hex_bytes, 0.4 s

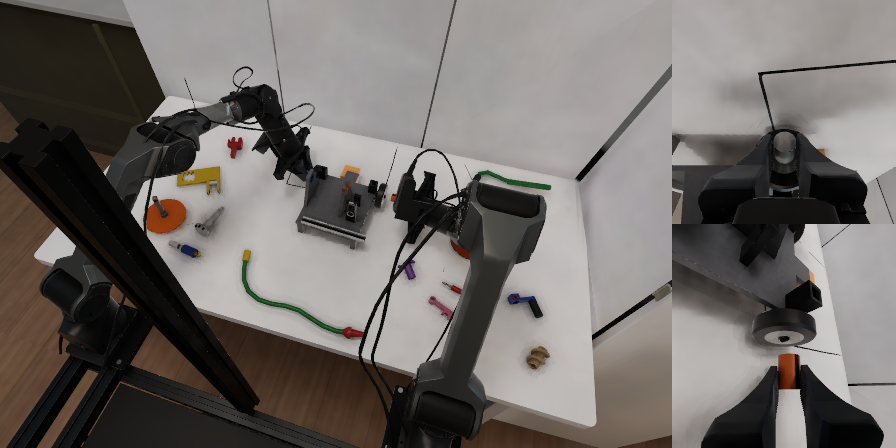R 152 760 602, -45 51 73, 25 -71 65, 20. L -74 762 688, 43 89 -15, 35 -1 94, 20. Camera 799, 0 82 57, 100 0 0

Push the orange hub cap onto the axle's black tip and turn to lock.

8818048577CF83F79CD817707DC8228137C8831DA5
